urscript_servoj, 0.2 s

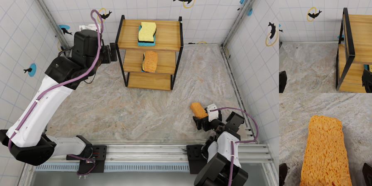R joints -38 42 3 -18 -44 -47, 196 -312 25, 73 30 -61, 38 -93 0, 95. L joints -36 76 96 -51 -32 -17, 339 176 406, 90 1 -44, 1 -100 -1, 95. Camera -121 2 845, 49 4 -87, 0 -100 -4
servoj([-0.6571, 0.7333, 0.0440, -0.3094, -0.7698, -0.8215]) # right
rq_move(2) # right
servoj([-0.6264, 1.3304, 1.6681, -0.8817, -0.5547, -0.2907]) # left
rq_move(2) # left

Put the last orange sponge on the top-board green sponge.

servoj([-0.6571, 0.7333, 0.0440, -0.3094, -0.7682, -0.8215]) # right
rq_move(1) # right
